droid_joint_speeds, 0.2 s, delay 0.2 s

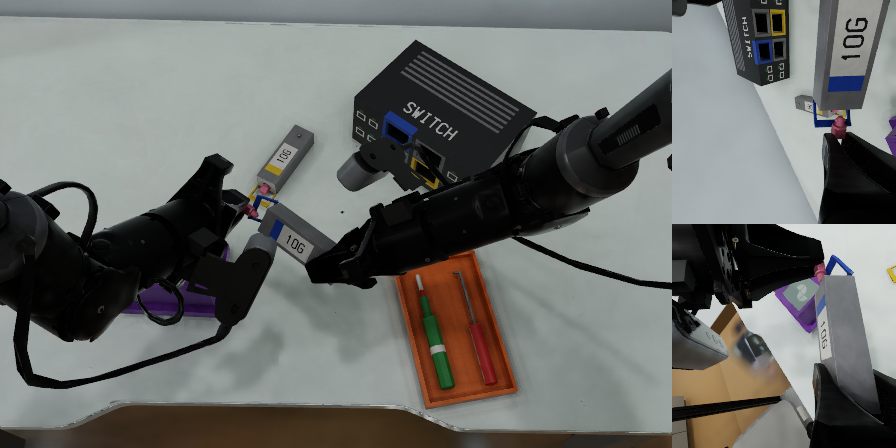R joints 26 126 -50 -80 -47 72, 265 3 138, 0 79 -61, 64 -47 -61, 24. L joints -34 116 -27 -4 -49 99, 321 97 156, 67 -39 -62, -47 42 -78, 9. Camera 1 0 707, 48 -1 -88, 0 -100 1

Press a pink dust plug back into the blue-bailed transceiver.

[0.00, 0.00, 0.00, 0.00, 0.00, 0.00, 1.00, -0.05, 0.09, -0.09, -0.05, 0.00, 0.01, 1.00]
